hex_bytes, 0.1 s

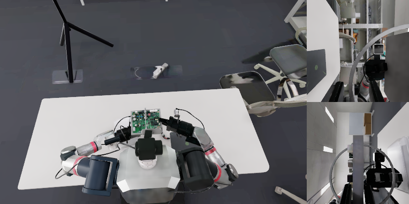R 35 1001 437, -94 0 35, 1 100 2, 15. L -62 1091 428, 94 -2 33, -1 -100 -2, 36. Camera 1327, -1 87 50, 100 1 0

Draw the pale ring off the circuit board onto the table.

800800800800800800FFF7FE8058047F5801817FFF
